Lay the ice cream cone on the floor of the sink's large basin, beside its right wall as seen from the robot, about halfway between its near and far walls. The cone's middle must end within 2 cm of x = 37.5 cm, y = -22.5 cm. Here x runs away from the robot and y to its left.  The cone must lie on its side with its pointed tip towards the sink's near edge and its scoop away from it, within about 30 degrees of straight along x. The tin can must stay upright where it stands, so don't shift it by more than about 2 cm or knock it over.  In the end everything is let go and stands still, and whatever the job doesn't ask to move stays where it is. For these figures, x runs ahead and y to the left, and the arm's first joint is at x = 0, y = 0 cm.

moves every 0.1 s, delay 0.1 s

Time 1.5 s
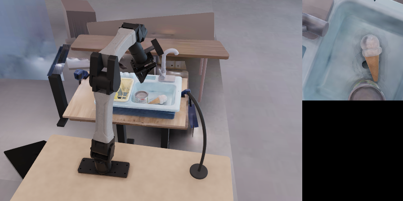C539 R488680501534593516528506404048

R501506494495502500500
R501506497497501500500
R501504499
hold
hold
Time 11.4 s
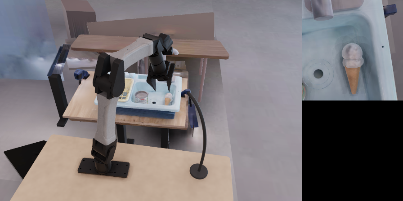C539 R513686487524593527595484473062

hold
hold
hold
hold
hold
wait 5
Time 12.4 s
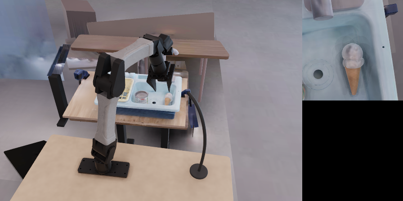C539 R513687488524593527595484473062

hold
hold
hold
hold
hold
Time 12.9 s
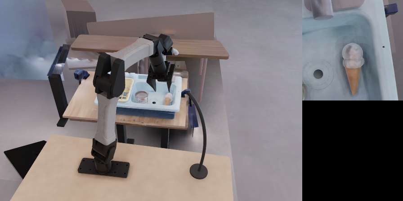C539 R513687488524593527595484473062

done
